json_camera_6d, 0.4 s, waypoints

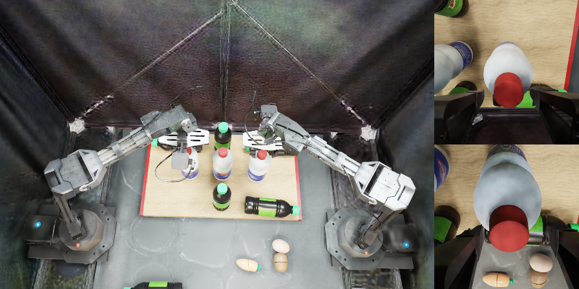R 149 34 1097, -1 42 91, 100 3 -1, 50. L -96 14 1110, 0 43 90, -100 -3 1, 50. Camera 1238, 0 -42 -91
{"right": {"position": [0.149, 0.034, 1.097], "rotation": [0.029, -0.906, 0.422, 1.000, 0.029, -0.007], "gripper": 0.050}, "left": {"position": [-0.096, 0.014, 1.110], "rotation": [-0.035, 0.902, -0.430, -0.999, -0.033, 0.013], "gripper": 0.050}}

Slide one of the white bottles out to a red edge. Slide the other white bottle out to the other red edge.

{"right": {"position": [0.147, 0.032, 1.100], "rotation": [0.029, -0.906, 0.422, 1.000, 0.028, -0.009], "gripper": 0.050}, "left": {"position": [-0.099, 0.015, 1.106], "rotation": [-0.036, 0.904, -0.425, -0.999, -0.031, 0.018], "gripper": 0.050}}
